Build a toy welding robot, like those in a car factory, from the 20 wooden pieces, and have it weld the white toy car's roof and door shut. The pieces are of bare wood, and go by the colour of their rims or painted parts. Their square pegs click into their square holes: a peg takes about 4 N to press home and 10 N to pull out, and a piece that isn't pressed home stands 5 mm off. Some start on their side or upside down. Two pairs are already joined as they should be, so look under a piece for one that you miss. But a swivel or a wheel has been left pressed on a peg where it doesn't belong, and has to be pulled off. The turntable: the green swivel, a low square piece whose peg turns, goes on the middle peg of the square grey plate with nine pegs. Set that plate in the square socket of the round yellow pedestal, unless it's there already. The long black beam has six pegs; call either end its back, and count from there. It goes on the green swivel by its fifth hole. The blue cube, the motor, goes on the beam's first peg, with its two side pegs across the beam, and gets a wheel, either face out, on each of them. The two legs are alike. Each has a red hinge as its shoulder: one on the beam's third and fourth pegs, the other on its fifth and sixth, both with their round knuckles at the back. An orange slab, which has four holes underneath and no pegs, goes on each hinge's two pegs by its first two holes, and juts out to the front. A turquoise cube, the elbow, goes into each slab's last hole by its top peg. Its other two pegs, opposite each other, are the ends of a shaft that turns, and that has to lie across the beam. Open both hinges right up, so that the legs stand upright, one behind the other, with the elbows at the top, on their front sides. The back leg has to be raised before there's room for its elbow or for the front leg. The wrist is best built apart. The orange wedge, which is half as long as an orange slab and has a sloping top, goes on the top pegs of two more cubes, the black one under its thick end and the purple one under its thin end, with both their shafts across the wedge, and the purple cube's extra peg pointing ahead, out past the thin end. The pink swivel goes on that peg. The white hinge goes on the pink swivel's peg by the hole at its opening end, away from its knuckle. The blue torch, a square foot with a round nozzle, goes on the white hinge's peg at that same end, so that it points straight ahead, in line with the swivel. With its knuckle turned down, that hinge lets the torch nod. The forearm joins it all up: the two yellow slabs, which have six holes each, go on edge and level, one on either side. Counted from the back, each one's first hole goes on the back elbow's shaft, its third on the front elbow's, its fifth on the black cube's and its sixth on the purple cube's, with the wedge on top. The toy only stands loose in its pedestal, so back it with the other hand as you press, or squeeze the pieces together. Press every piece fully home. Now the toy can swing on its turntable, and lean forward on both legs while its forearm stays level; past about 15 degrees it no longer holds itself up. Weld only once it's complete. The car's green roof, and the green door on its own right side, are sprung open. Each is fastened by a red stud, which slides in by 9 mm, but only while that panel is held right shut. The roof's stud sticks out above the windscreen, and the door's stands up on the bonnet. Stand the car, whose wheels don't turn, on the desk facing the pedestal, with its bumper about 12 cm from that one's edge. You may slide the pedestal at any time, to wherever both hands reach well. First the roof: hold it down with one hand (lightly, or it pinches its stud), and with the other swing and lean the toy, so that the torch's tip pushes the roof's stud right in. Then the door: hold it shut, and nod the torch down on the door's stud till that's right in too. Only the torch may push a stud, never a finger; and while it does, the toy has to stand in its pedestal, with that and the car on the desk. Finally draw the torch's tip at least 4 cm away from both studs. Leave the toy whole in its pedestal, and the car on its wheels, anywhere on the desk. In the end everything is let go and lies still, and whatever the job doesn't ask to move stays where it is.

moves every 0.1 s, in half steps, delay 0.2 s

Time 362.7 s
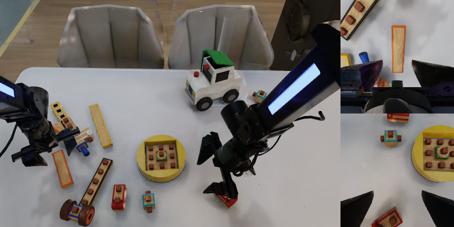C549 R520653331451587496490499599077 L418664349498600504413500451058

R553476509 L503524496
R569472515 L503528496
R542482506 L502520498
R540482503 L502508500
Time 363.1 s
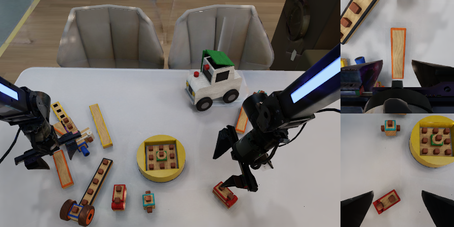C549 R528650332451587495489500599077 L418668349500600501412500452058

R553476509
R569472515 L502502498
R541480508 L502504498
R542480506 L502504498
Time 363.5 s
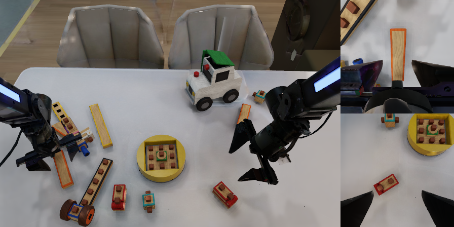C549 R539647335451587494489500599077 L418670349500600501412500452058

R553476509
R569474515
R542482506
R538486503
